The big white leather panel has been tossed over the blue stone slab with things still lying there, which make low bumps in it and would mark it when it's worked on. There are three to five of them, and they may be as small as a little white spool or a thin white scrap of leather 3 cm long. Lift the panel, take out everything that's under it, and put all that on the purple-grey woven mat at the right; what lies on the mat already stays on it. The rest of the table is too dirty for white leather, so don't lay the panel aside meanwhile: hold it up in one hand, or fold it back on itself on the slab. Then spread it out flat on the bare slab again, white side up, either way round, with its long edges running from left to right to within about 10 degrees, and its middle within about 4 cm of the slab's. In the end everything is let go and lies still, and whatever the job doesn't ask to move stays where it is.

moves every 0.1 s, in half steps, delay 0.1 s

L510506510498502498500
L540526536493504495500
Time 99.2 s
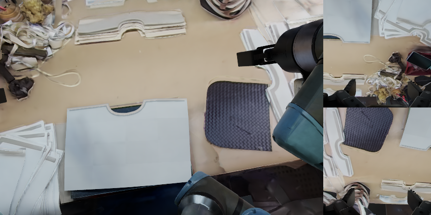C569 R550622332491587548402501481088 L404621307491587548401498484087

L587556571486508489500
L638590599478510486500
L686620607471512482500
L726652598462514483500
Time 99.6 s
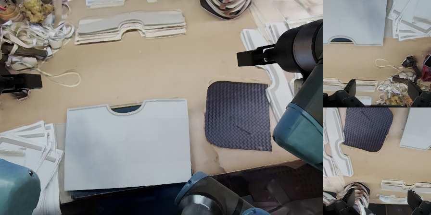C569 R550622332491587548402501481088 L421633320499592539401503489087

L755676575458514486500
L670618539473508491500
L677628512470508495500
L696652487466508498500
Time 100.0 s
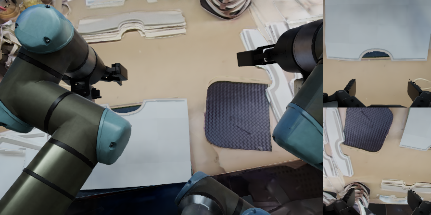C569 R550622332491587548402501481088 L459659332508598518401509495087

L676638485469508500500
L659632464473504503500
L659644440470504507500
L696688408461506511500
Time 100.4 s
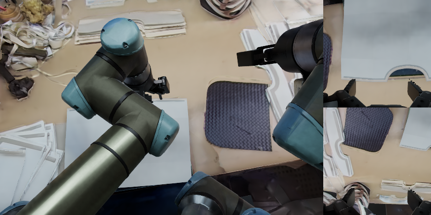C569 R550622332491587548402501481088 L490684328508600499400508497087

L652658404470506511500
L609620418478504510500
L563576444486502508500
L525534474495500505500
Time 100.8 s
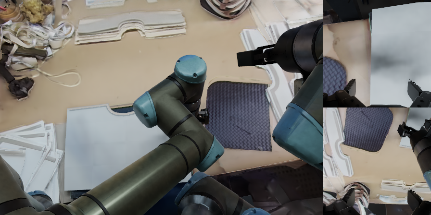C569 R550622332491587548402501481088 L516711312501598480400501499087

L509506496
hold
hold
hold
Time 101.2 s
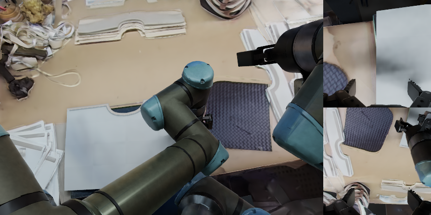C569 R550622332491587548402501481088 L518714310500598479400499499087

L502502500500500498460
L500504500500500498460
L498506498500500500460
L498506498500500500468
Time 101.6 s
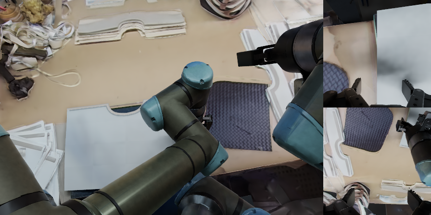C569 R550622332491587548402501481088 L518714310500598480400500499064

L498506500500500500484
L498508498498500500493
L498508498
L498508498
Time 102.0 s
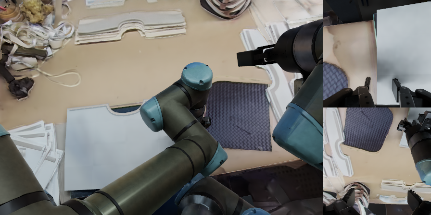C569 R550622332491587548402501481088 L518715310501598479400500499040

L498506500
L498508500
L496508499
L496508499
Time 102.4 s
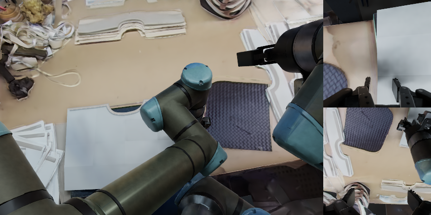C569 R550622332491587548402501481088 L518716310501598479400500499040

L496506499
L498506500
L498508498
L498508498
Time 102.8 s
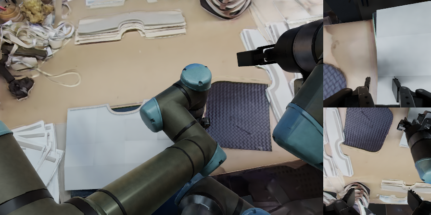C569 R550622332491587548402501481088 L518716310501598479400500499040

L500500500
L500500500
L500498500
hold
